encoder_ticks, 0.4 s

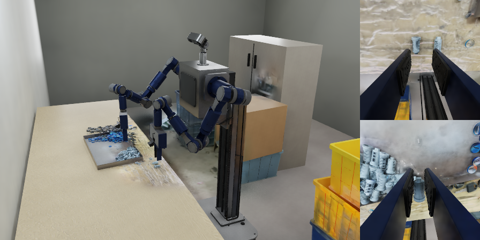R joints -49 89 65 -85 22 120 43, 490 -167 72, 0 5 -100, -22 -97 -4, 14. L joints -104 -110 143 -111 -2 133 -58, 376 123 63, 0 -6 -100, 1 -100 6, 29. Torso joints 670. Base. Head 0 54. Camera 858 1643 857, -35 -87 -34, -93 37 0
1487,3063,2791,1082,2299,3414,2542,14,861,793,3678,790,2022,3556,1387,29,670,0,0,2048,2048,2661

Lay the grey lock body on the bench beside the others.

1303,3040,2928,902,2519,3298,2461,0,913,785,3490,657,1878,3445,1485,29,670,0,0,2048,2048,2660
